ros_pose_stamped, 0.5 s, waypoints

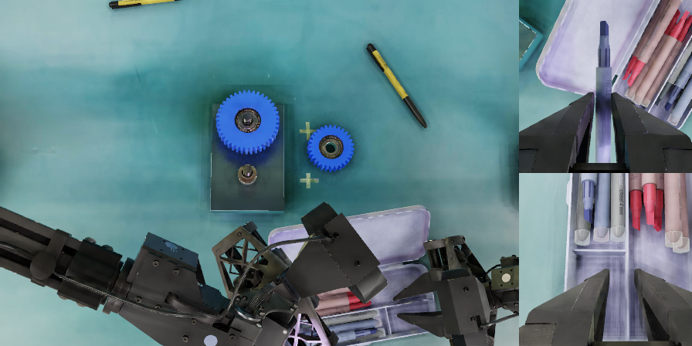R -173 -204 16, -13 67 -73, 98 19 -1, 16. L -139 -45 125, 26 -30 -92, -80 -60 -3, 10. Camera -160 5 804, 21 -2 -98, 0 -100 2
right_pose: {position: {x: -0.1734, y: -0.2036, z: 0.0163}, orientation: {x: -0.595, y: -0.716, z: -0.231, w: 0.283}}
right_gripper: {position: 0.0162}
left_pose: {position: {x: -0.1389, y: -0.0453, z: 0.1252}, orientation: {x: 0.874, y: -0.443, z: 0.186, w: 0.077}}
left_gripper: {position: 0.0099}

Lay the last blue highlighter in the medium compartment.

right_pose: {position: {x: -0.1705, y: -0.2051, z: 0.0128}, orientation: {x: -0.600, y: -0.714, z: -0.229, w: 0.279}}
right_gripper: {position: 0.0159}
left_pose: {position: {x: -0.1899, y: -0.0978, z: 0.1167}, orientation: {x: 0.777, y: -0.596, z: 0.162, w: 0.119}}
left_gripper: {position: 0.0000}
